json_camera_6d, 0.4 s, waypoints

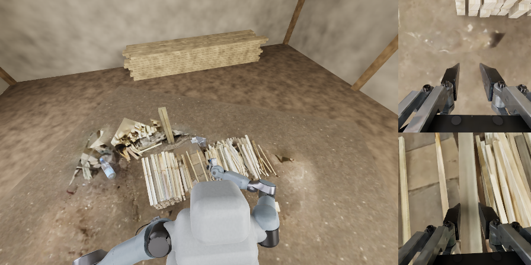R 95 315 1433, -15 7 99, 98 -9 15, 26. L -298 714 1185, -13 27 96, 93 -29 21, 29. Camera 1472, -3 -63 -78
{"right": {"position": [0.095, 0.315, 1.433], "rotation": [-0.095, -0.994, 0.053, 0.984, -0.086, 0.154], "gripper": 0.026}, "left": {"position": [-0.298, 0.714, 1.185], "rotation": [-0.334, -0.919, 0.211, 0.934, -0.292, 0.205], "gripper": 0.029}}

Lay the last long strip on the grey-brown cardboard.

{"right": {"position": [0.015, 0.291, 1.470], "rotation": [-0.163, -0.986, 0.047, 0.965, -0.149, 0.214], "gripper": 0.000}, "left": {"position": [-0.299, 0.714, 1.185], "rotation": [-0.334, -0.919, 0.211, 0.934, -0.293, 0.205], "gripper": 0.030}}
